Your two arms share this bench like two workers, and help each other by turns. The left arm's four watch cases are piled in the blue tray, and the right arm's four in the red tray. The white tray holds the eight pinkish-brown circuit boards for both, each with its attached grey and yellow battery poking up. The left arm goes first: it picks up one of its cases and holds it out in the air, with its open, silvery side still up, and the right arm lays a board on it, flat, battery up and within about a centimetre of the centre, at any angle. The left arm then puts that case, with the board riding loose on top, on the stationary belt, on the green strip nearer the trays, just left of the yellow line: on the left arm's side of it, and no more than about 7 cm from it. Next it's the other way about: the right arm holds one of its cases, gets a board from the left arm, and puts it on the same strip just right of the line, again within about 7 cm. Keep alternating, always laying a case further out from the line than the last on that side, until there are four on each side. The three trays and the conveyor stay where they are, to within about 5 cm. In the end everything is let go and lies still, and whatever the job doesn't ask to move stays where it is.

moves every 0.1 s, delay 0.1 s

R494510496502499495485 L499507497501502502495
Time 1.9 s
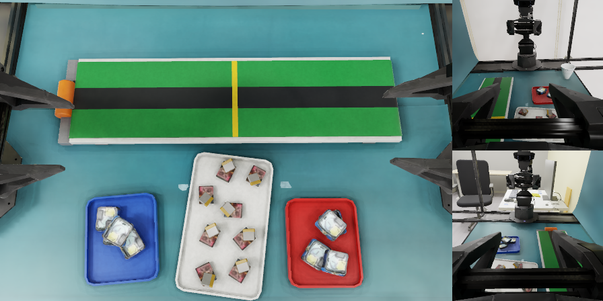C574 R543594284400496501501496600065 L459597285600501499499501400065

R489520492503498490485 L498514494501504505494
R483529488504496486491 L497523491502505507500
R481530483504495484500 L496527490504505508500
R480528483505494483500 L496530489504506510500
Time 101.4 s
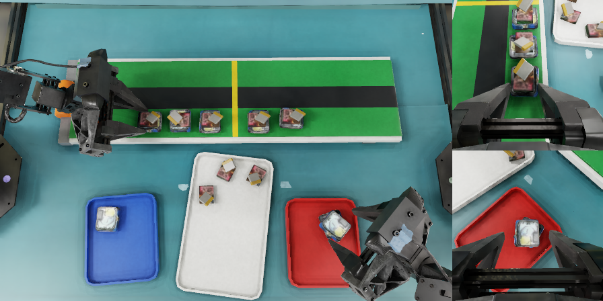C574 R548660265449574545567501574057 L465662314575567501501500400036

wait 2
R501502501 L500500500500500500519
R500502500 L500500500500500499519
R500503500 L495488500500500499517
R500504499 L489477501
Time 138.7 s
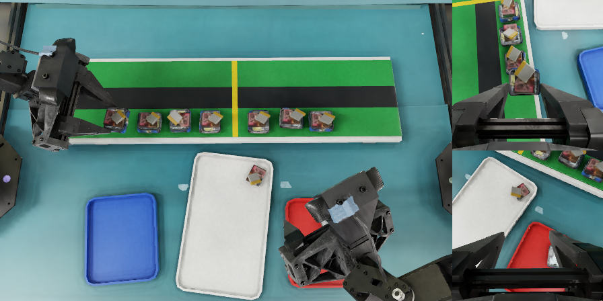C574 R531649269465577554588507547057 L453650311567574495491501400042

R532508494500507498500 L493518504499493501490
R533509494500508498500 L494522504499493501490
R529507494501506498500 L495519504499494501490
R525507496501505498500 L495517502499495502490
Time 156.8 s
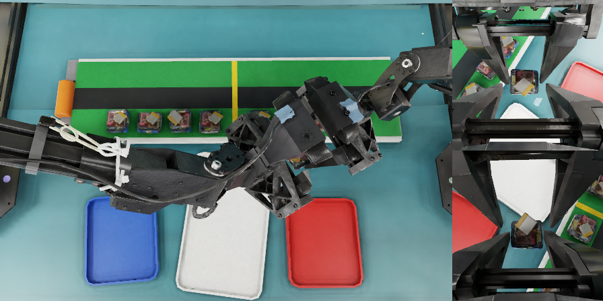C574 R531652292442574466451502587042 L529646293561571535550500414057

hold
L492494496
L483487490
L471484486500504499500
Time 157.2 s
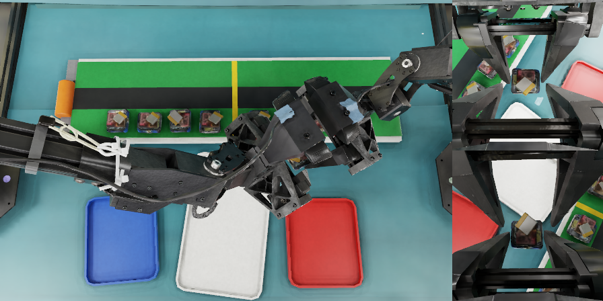C574 R531652292442574466451502587042 L528646293560572536551501414057

L464481481500508498500
L467486480500509499500
R507499505501503501490 L465491483499510500500
R513500509501506501490 L461496484498512501500
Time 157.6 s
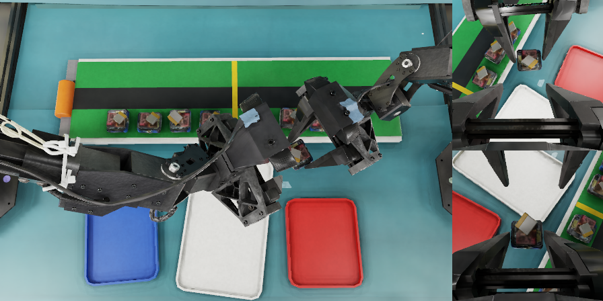C574 R531652292442574466451502587042 L517641290563571532544501410057

R516500512501507500490 L462498486498512501500
R521500515500510500490 L461499486498512501500
R527501518500512500490 L459500486498512501500
R527501518500513500490 L461502487498512502500
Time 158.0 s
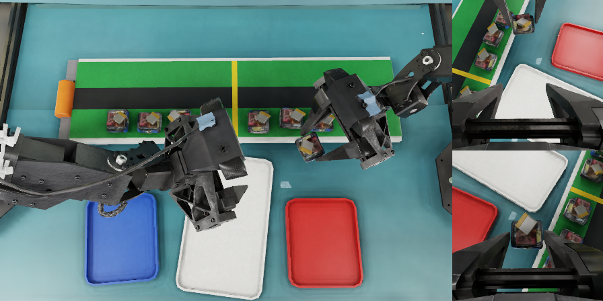C574 R537652296439574472459501591042 L505640286566572522532500405057

R528501519500513500490 L460502486498512501500
R530502520500514500490 L458503486498512501500
R528502519500513500490 L461504487499511501500
R528503519500513500490 L460504487499511500500
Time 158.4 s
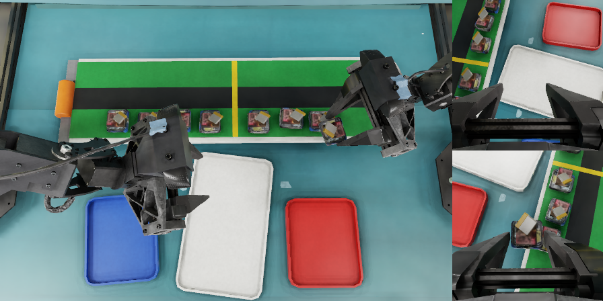C574 R547652304435574482474500597042 L492639282568572511517499402057

R530504519500514500490 L458504487499511500500
R529505517500513500490 L460506486499511500500
R520515513499511500490 L460506485499510500500
R512523508499509499490 L460506486499510500500
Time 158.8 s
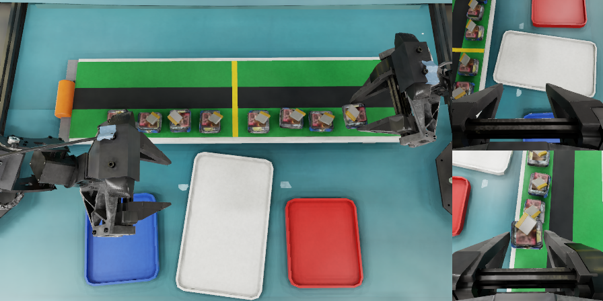C574 R557653310432573494490499599042 L479638280570571503505500400057

R507527506498509499490 L462507487499509500500
R505520503498507499490 L474508490499506501500
R503515501498504499490 L478509490499505501500
R501511500498502499490 L479508491500505501500
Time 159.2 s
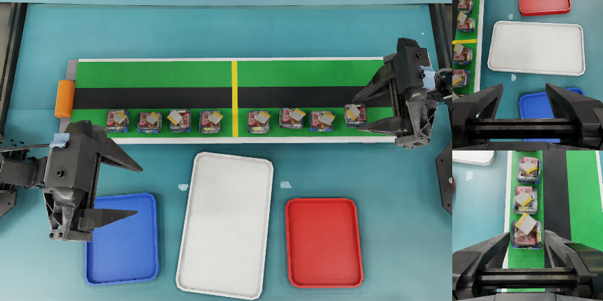C574 R558659313432573499497498600042 L469638277572570497496500400057

R501511498 L479508491500505502500
R501510498 L481510493500504503500
R501509497 L485510494500504503500
R502508497 L486509494500503502500
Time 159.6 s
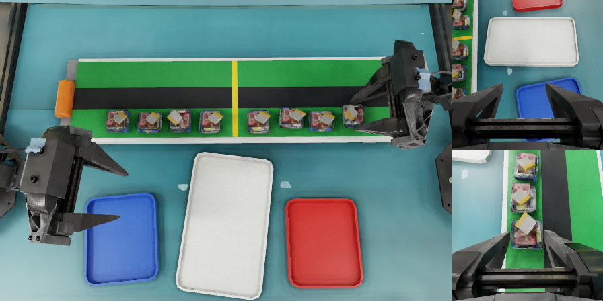C574 R558662314431573500499498600042 L463638275572569494491501400057

R502508496 L487509495499503502500
R501508497 L487509494500503503500
R501508496 L488510495500502503500
R501506496 L489510495500502503500
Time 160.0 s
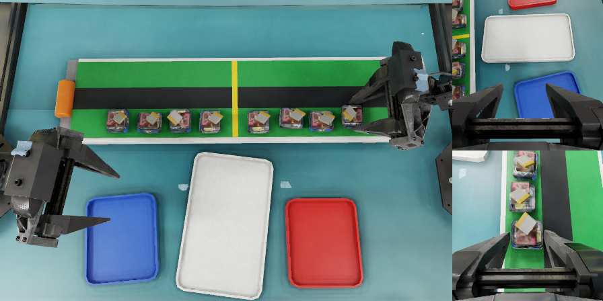C574 R558663314431573501499498600042 L461638275572568492488502401057

R501505496 L493510496499502503500
R502505495 L494511497499501503500
R501504496 L496510498500500503500
R501504496 L496509499
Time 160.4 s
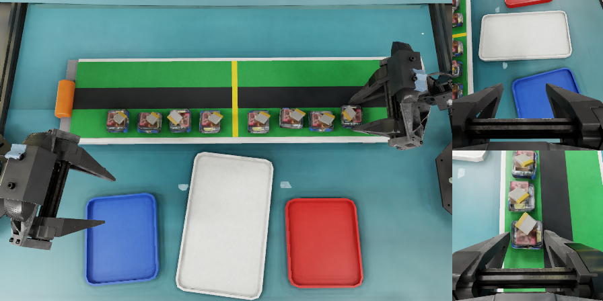C574 R558663314431573501500499600042 L459638274572569491486502401057

R501503496 L496509498
R500502497 L496510497499501503500
R500502497 L497508498
R500501498 L498505499
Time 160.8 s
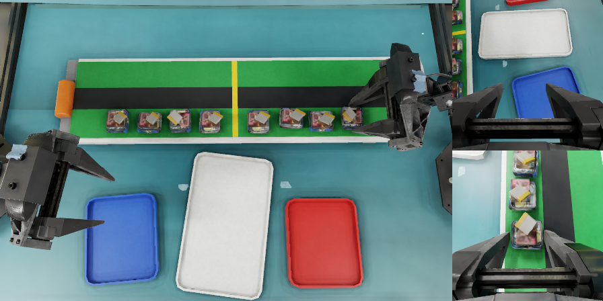C574 R558664313432573500500499600042 L458639274571569491486501401057

R500501498 L500502500
R500501498
R500501498
R500501498
